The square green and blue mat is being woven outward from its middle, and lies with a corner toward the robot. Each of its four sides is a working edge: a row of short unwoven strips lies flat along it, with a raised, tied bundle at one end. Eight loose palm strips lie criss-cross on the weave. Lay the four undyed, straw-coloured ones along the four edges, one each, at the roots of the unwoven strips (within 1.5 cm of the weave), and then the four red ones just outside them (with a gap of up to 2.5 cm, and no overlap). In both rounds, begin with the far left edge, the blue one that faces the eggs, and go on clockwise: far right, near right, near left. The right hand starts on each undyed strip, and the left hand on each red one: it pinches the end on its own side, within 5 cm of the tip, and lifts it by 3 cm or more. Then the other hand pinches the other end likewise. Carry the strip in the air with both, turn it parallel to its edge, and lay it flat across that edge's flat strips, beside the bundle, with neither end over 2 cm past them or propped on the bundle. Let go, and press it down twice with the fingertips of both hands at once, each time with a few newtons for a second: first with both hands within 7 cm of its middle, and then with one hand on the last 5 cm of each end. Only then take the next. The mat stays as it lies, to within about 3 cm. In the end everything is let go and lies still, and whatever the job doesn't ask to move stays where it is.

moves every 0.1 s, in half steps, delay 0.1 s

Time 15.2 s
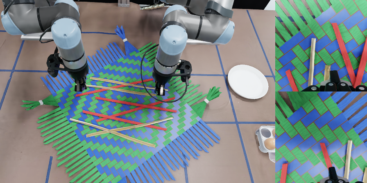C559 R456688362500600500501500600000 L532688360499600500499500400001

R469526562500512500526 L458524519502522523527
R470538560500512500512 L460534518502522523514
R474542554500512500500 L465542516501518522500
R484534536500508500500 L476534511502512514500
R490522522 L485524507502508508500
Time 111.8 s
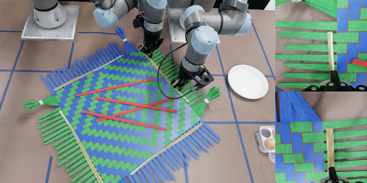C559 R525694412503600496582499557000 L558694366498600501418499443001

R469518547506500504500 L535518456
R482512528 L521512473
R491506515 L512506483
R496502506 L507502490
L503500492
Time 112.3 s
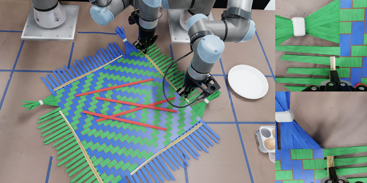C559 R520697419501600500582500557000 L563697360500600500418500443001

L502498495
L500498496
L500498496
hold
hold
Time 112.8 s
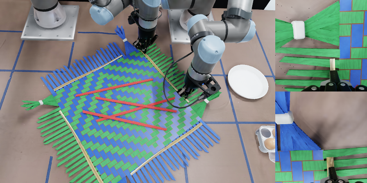C559 R520697420501600500582499557000 L564697359500600499418499443001

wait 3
R501502497 L502504499
R502506495501502502500 L504508498502500499500
R502506495 L504508498
R502506495 L503506497
R501506497 L502504499
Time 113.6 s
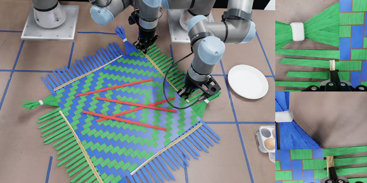C559 R521697419501600500582499557000 L564697359500600500418500443001

R499504498
hold
hold
hold
hold
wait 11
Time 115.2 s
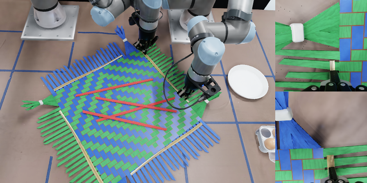C559 R521698419500600500583500556000 L564697359500600500418500443001

hold
hold
hold
hold
hold
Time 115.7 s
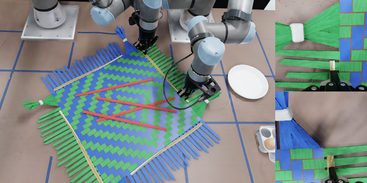C559 R521698419500600500583500556000 L564697359500600500418500443001

hold
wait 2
R502496499 L501496497
R504490498499498498500 L502490495497500499500
R505484498497498497500 L501484493
R507476497 L502476490496500500500
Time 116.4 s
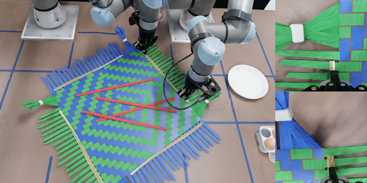C559 R520698419500600500583500556000 L564697359500600500418500443001

R510470493496500495500 L502472490493500499500
R511468495495500494500 L501470488493500499500
R498460481495494494527 L497464488494494501527
R486452469498490495527 L492456488496490500527
R457450434498476495527 L482454484498476501527
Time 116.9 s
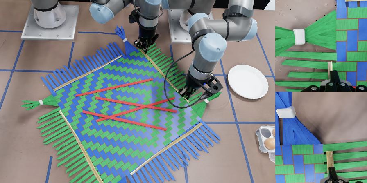C559 R521694418502600498582499557000 L564693357501600497418499442001

R429452403498466495526 L472454478500466500527
R406458376495456494512 L465462472503456501514
R390466357495448494500 L459468468503448501500
R381476346494444492500 L456478467503444501500
R378482340494442492500 L456486465503442501500
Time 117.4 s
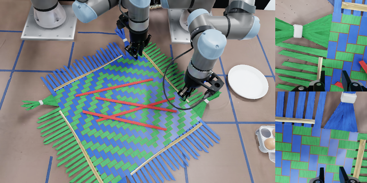C559 R510688403505600497571498571027 L560687353501600497430498428028

R375490337494442492500 L454494466503442501500
R374494335494442492500 L454500466503442501500
R374502335494440492500 L454508466503442503500
R374508335492440493500 L454514466503442503500
R378520340492442493500 L456526465503444503500
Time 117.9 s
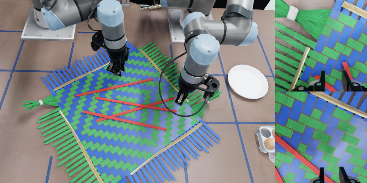C559 R491687379510599497546498589027 L553686348501600498455499411028

R384530347492446493500 L456534467503446503500
R409538379495458494500 L466542474503456501500
R432542408496468495500 L474546481503468501500
R457532440497480497500 L483536488500480500500
R477522464499488498500 L490524493500488500500
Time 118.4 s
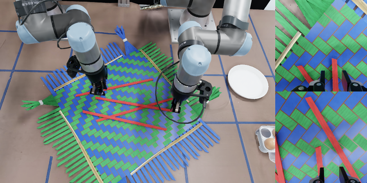C559 R476691359514599498522499597027 L548691344500600500479500402028

R488510479499494498500 L494514496500494500500
R495504489 L497506497
R498500492 L499504498
R502498495
R502498495
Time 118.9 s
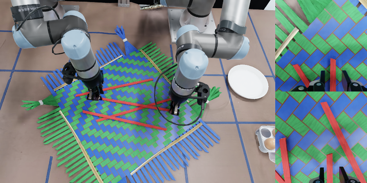C559 R473694356514599498519499598027 L547694343500600500483500402028

R503498497
hold
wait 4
R501510502 L498508501
R501518502 L498518501
R501526502 L498526501
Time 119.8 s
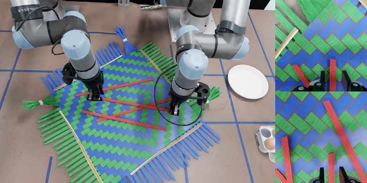C559 R473694355515599498519500598027 L547694343500600500483500402028

R499530503 L499532503
R499524503 L499526503
R499518503 L499518503
R499510503 L499510503
R499506503 L499506503
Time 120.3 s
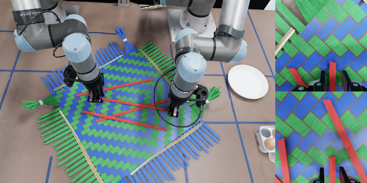C559 R474697355515599498519500598027 L547697343500600500483500402028

R499504503 L499504503
L499504503
hold
hold
hold
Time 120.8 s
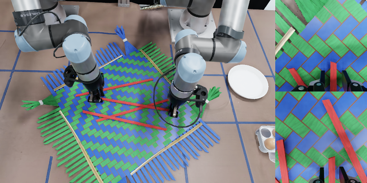C559 R473698355515599498519499598027 L547698343500600500483500402028

hold
hold
L500498500500500500473
L502498499500500500473
L502498499500500500473
hold
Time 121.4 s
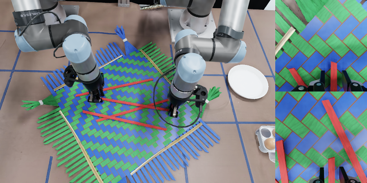C559 R473698355515599498519499598027 L547698343500600500483500402021

L502482499500500500486
L501472497500500500492
L500456496500500500492
L500444496500500500492
L501444497
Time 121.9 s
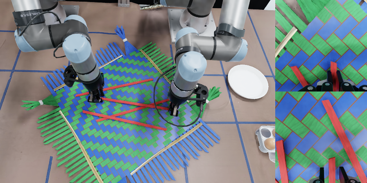C559 R473698355515599498519499598027 L547695343500600501483501402009

L501446497
L501460497
L501474497
L501484497
L501490497
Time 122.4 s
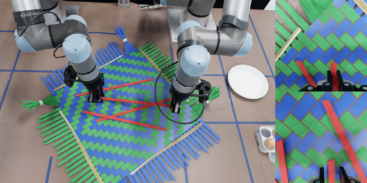C559 R473698355515599498519499598027 L547689343500600501483501402009

L501494497
L501496497
L501496497
hold
hold
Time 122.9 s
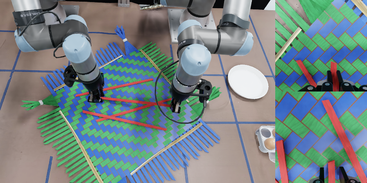C559 R473698355515599498519499598027 L547688343500600501483501402009

hold
R500500500500500500473
R500500500500500500473
R500500500500500500473
hold
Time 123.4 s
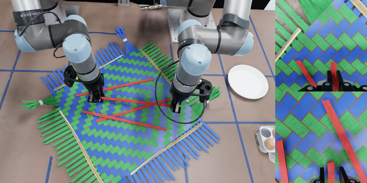C559 R473698355515599498519499598019 L547688343500600501483501402009

R497494499499500503488
R497488499501500506490
R496474500501500511490
R496462500503500516490
R496452500502500519490
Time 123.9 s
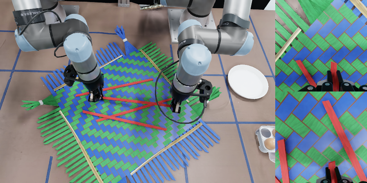C559 R473696355512599498518500598010 L547688343500600501483501402009

R496446500504500523490
R496452502503500521490
R498458501503500516490
R500470500502500510490
R500482500501500506490
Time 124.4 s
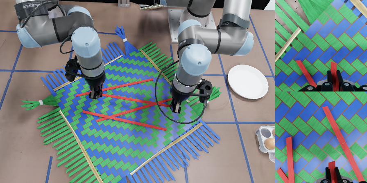C559 R473689355502600500518500598010 L547688343500600501483501402009

R500490500
R500494500
hold
hold
hold
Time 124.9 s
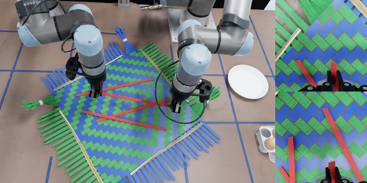C559 R472688355500600500518500598010 L547688343500600501483501402009

R504500489500498500490 L505502498500498500492
R508500479500494500490 L511500495500494500492
R520500451500486500490 L524500489500486500492
R529502429500480500490 L536500483500480500492
R543502397500470500490 L550500475500470500492
R555502371500462500490 L561498465498464501492
R568502350500456500490 L568498462500458500492
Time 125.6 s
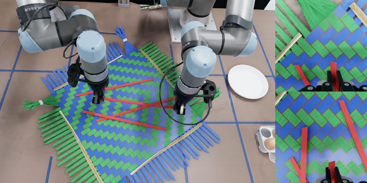C559 R476687347500600500510500599010 L551688341500600500491501400009

R575502336502454499490 L571498459500454500492
R581504331502452499490 L572498456500452500492
R586504328502450499490 L570498455500450500492
R591504329500450500490 L567500454500450500492
R594506330500450500490 L564500453500450500492
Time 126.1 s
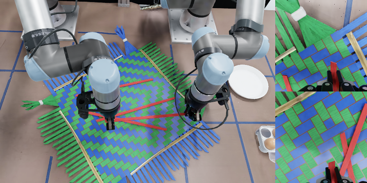C559 R487687323500600500486500599010 L561688335500600500515500401009

R597508332500450500490 L560502453500450500492
R600512333500450500490 L557506452500450500492
R602522339500450500490 L553512452500452500492
R602528343500452500490 L551518453500452500492
R591540364500458500490 L542528457500458500492
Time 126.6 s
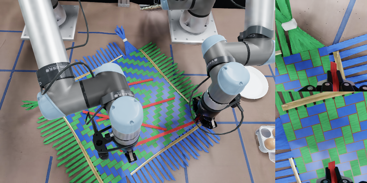C559 R502688297500600500461500592010 L570689328500600500540500408009

R581548384502464499490 L535534462498464501492
R558552416502474499490 L524538471498474501492
R540552444502482499490 L517536479498482501492
R523540468500488500490 L511528486500490500492
R512528483500494500490 L507518490
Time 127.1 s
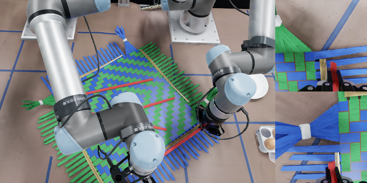C559 R513693280500600500446500584010 L575694323500600500555500416009

R506518493 L504508494
R503512497 L502504495
R502510499
R500508500
R500508500
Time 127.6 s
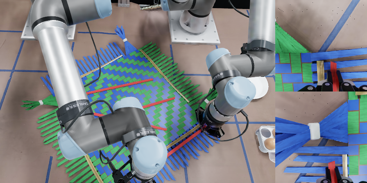C559 R514696279500600500445500583010 L576696322500600501556500417009

R501506502
hold
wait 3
L499500503
L497500503
R501500502500500500514 L497500503500500500514
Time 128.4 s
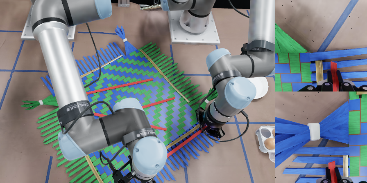C559 R514697279500600500444500583010 L576696322500600500556500417009

R501502502500500500507 L497502503500500500508
R501502502500500500507 L497502503500500500508
R500500500500500500507 L497500503500500500508
R499494498 L498494501
R498488496 L499488498497500499500
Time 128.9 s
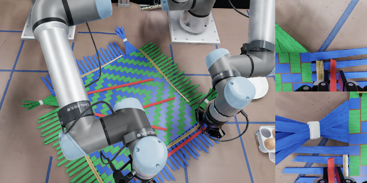C559 R514697279500600500444500583017 L576696322500600500556500417017

R500478496497500499500 L500478496496500500500
R499470494 L501472493494500501500
R515470504497500499483 L486474484496500500484
R530472517497500499483 L473478475497500499484
R560482541500500500483 L442488456500500500484
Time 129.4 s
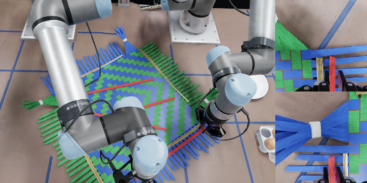C559 R515695279500600499444501583016 L575693321500600498556499417016

R587492559 L418496441
R601504571 L403510432
R606512577 L395518429503498501500
R589518565 L413524441
R569522550 L433526454
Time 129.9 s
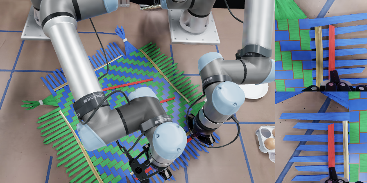C559 R527694287500600500444501583000 L563693313500600498557499418001

R544520533 L455522470
R524516520 L475516483
R511508510 L487510491
R504504505 L493504494
L498502496
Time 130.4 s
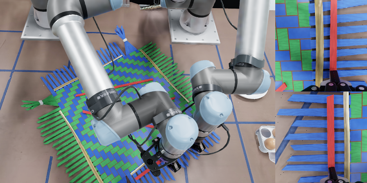C559 R534697292500600500444501583000 L557696309500600499557499418001

hold
hold
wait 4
R500506500503500501500 L501504502502502499500
R503510501 L503508503
R503508501 L503508503
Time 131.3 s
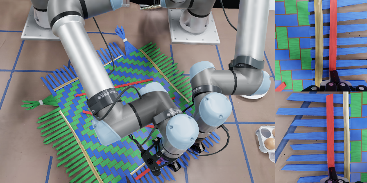C559 R534697293500600500444500583000 L556696308500600499557500418001

R503506501 L503508501
R503504501 L503504501
R501504502
hold
hold
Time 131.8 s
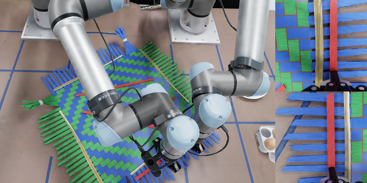C559 R534697292500600500444500583000 L557697308500600500556500417001

hold
hold
hold
hold
hold
hold
hold
hold
hold
hold
hold
hold
hold
hold
L500502500
L500504500
L500504500
L500504500
L498504501
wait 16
R503498501 L500496500
R502494499 L499492498
R504486498499500498500 L500484496
R503480497 L500478496498500501500
R505474496497500497500 L499472494
R505468496 L499466489494500501500
R489468485 L514470502
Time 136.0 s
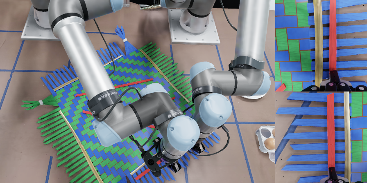C559 R534696292500600500444500583000 L557696308500600500556500417001

R472476478 L531476514
R440486459 L560486541498500501500
R412492441 L586496562
R399502432501500502500 L600504573502500499500
R391508429 L606512577
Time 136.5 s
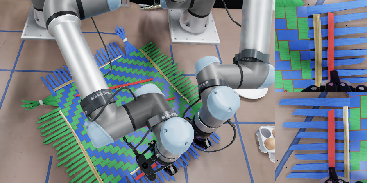C559 R528694288501600499444501583000 L563694312500600498557499418001

R409514441 L589518565
R427522452 L569520550
R453518469 L545516532
R471512480 L526510519
R484506490 L515504509
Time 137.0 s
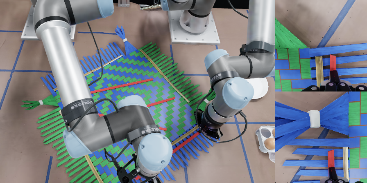C559 R516696280500600500444500583000 L575696321500600499557499418001

R492502493 L508500503
R496500495 L504496500
L502496499
L502496499
hold
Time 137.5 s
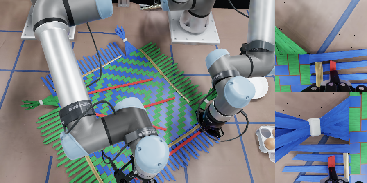C559 R515697279500600500444500583000 L576697322500600499557499418001

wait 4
R499506503 L498504501503500501500
R498510501502500499500 L496508502
R498510501 L497508499
R498508501 L497508499
R498506501 L497506499
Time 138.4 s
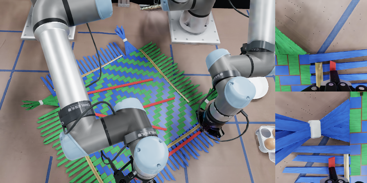C559 R514697279500600500444500583000 L576697322500600500557500417001

L497504499
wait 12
R500496500 L500496500
R502492499 L500490500
R502484499 L501484497497500499500
R503478497497500499500 L502476495
R504472494 L503470492493500499500
R504468494 L502468490493500499500
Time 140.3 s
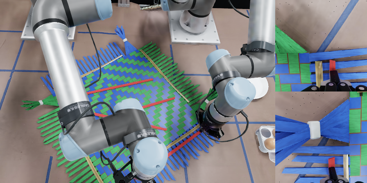C559 R514697279500600501444500583000 L576696322500600500557500417001

R493454508495504498527 L493460494495504498527
R480446523497510497527 L483454497496510500527
R450444558498524495527 L459452501499524498527
R422446589499536494526 L440450503500536500527
R398454617500546491512 L420458504502546499514
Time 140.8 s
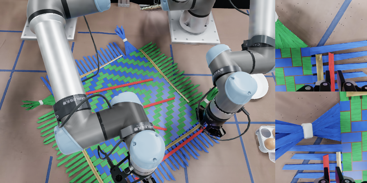C559 R512692282501600499448501585021 L574691321500600498553498415021

R383462637502554490500 L408464507502554499500
R372472649502558490500 L400474506502558499500
R367478656503560488500 L396482508502560499500
R364486659503560488500 L393490507502560499500
R363492662503560488500 L393496507502560499500
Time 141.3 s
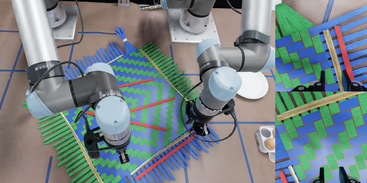C559 R494687301506600500473502596027 L560686322500600499528499404028

R365500661501560488500 L394506509502560499500
R365508661502560490500 L394512509502560499500
R371518651502558490500 L399522509502558499500
R377528644502556490500 L402532507502556499500
R403534615500544491500 L424540506502544499500
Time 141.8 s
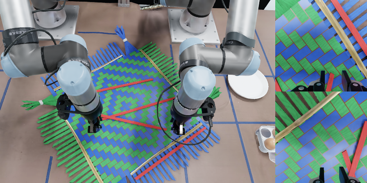C559 R473688325511599499504501600027 L544688323500600500497500400028

R427540586501534493500 L442544502500534500500
R455530556500522496500 L463534501500522500500
R475518531499512498500 L480524500500512500500
R487508515499506498500 L489512501500506500500
R495502504 L496506500
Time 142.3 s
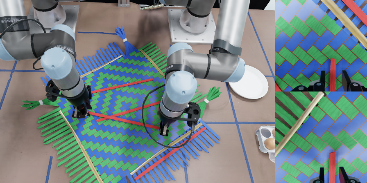C559 R463693338514599498521499598027 L535693324500600501481501402028

R498498501
hold
R501496497
R501496497
hold
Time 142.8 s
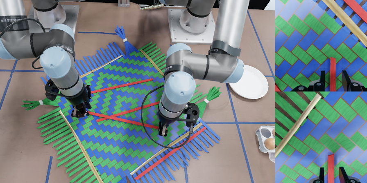C559 R462694338514599497521500598027 L535694324500600501480501402028

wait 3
R500508500 L500508500
R501518502 L500518500
R501526502 L500524500
R501532502 L501532502
R502528504 L501526502
R502520504 L501520502
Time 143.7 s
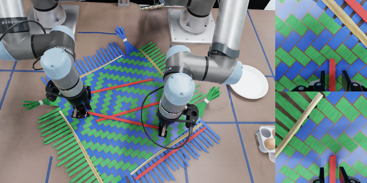C559 R462695338515599497521500598027 L535696323500600500480500402028

R500514504 L501512502
R500510504 L501508502
R500508504 L501504502
R500506504
R501504502
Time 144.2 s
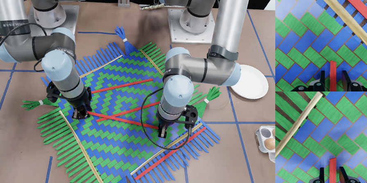C559 R462697338515599497521500598027 L535698324500600501480501402028

hold
hold
hold
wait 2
L500498500500502500473
L500498500498502501473
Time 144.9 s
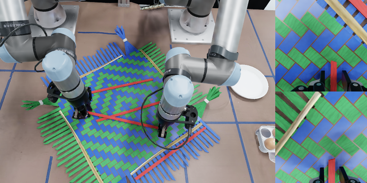C559 R462698338515599497521500598027 L535698324500600501480501402028

L500498500498502501473
hold
L499488498498500501486
L499478498500500500493
L499462498500500500493
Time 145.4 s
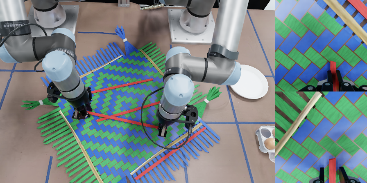C559 R462698338515599497521500598027 L535697324500600500479500402008

L500450500500500500493
L499448498
L499450498
L499464498
L499476498
